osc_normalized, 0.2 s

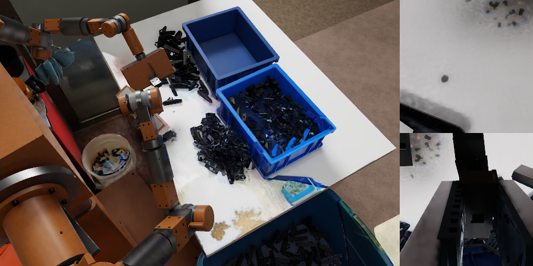R 356 81 139, 36 33 -87, -13 94 30, 13. L 440 154 84, 2 -60 -80, -99 11 -10, 88. Camera 113 -465 988, 32 40 -86, 78 -63 0

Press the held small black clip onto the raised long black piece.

[0.000, 0.000, 0.000, 0.000, 0.000, 0.000, 0.85, 0.140, 0.076, -0.113, 0.257, -0.019, -0.237, -0.98]
